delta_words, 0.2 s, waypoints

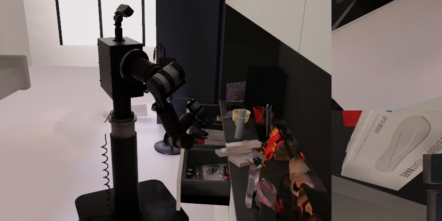R 259 850 1943, 73 66 -19, -39 17 -91, 48, tips -103 -53 139, -138 -145 126, -82 -127 133, -59 -146 125. L 54 904 2381, 73 30 62, 64 4 -77, 114, tips -112 41 144, -161 174 130, -135 196 130, -109 215 121. Base. Camera 821, 0 34 94, 100 0 0

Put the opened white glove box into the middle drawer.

R right 42 down 23 near 7 tipnear 1 ccw 1 tipright 6 close 2t500500500i500500500m501501500 L right 0 tipaway 0t500500500i500500500m500500500r501499500 B500500500
